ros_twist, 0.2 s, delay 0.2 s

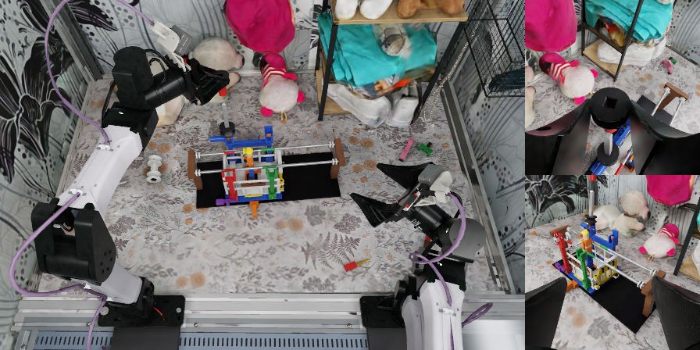R 216 -207 261, 66 73 18, 74 -67 0, 89. L 440 113 337, 63 -77 -9, -76 -63 17, 39. Camera -157 -10 963, 49 3 -87, 1 -100 -3

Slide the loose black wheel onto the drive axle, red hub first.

right_twist: {linear: {x: 0.000, y: 0.000, z: 0.000}, angular: {x: 0.00, y: 0.00, z: 0.00}}
right_gripper: {position: 0.090}
left_twist: {linear: {x: -0.010, y: -0.002, z: -0.045}, angular: {x: 0.00, y: 0.00, z: 0.00}}
left_gripper: {position: 0.000}
